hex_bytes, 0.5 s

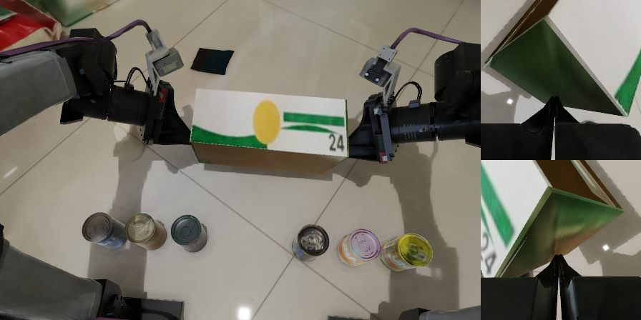R 167 461 245, -80 55 25, 54 47 70, 0. L -110 451 272, 85 52 11, 39 -48 -79, 0. Camera 577, -3 90 44, 100 4 0

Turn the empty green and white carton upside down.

7B07E680883072AC83FFF7A881A8017DA729374FFF
